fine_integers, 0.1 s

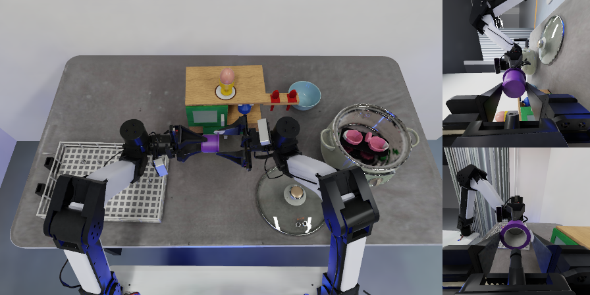R 380 7 199, -5 100 2, 100 5 1, 62. L 379 50 197, 2 -100 0, 1 0 -100, 50. Camera -4 8 915, 46 -1 -89, 0 -100 1
37994,706,19906,-11509,-12218,-11878,6159,37899,5044,19666,-127,22111,-22081,4956

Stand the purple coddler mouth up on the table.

37993,706,19884,-11507,-12240,-11889,2084,37898,5044,19668,-109,22104,-22079,6412
